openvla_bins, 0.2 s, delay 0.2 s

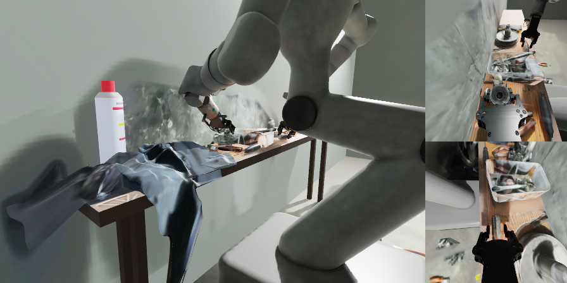R 336 -34 1139, -51 80 -30, -73 -23 64, 40. L 51 -47 984, 40 43 81, 88 9 -48, 52. Camera 200, 0 -98 -18

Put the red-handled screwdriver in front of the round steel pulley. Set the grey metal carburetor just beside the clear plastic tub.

126 119 125 128 128 128 147 128 128 128 128 128 128 40
